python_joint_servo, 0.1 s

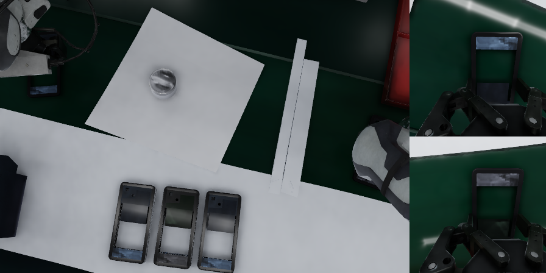R joints -1 33 -5 -117 6 150 -4, 589 -363 5, 0 0 -100, 12 99 0, 77. L joints 5 38 9 -107 -9 142 -1, 609 447 5, -4 -1 -100, -32 95 0, 76. Camera 346 -15 898, 20 5 -98, 24 -97 0
right.servo_j([-0.015, 0.575, -0.083, -2.043, 0.108, 2.617, -0.077])
right.gripper.move(0.077)
left.servo_j([0.084, 0.666, 0.148, -1.862, -0.153, 2.481, -0.017])
left.gripper.move(0.076)

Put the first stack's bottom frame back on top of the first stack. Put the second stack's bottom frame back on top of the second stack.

right.servo_j([0.009, 0.435, -0.095, -2.117, 0.086, 2.551, -0.069])
right.gripper.move(0.036)
left.servo_j([0.051, 0.518, 0.166, -1.961, -0.124, 2.434, -0.031])
left.gripper.move(0.036)
